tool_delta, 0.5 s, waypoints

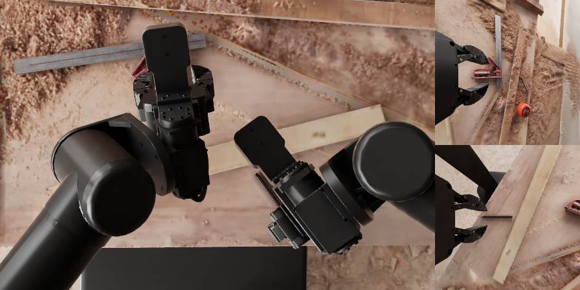R 151 796 -68, 8 99 -11, 80 1 60, 41. L -34 794 139, -8 86 50, 99 0 14, 58. Camera 860, 4 100 5, 100 -4 0

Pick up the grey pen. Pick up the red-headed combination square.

R502496508499496503499 L499498499500499500499
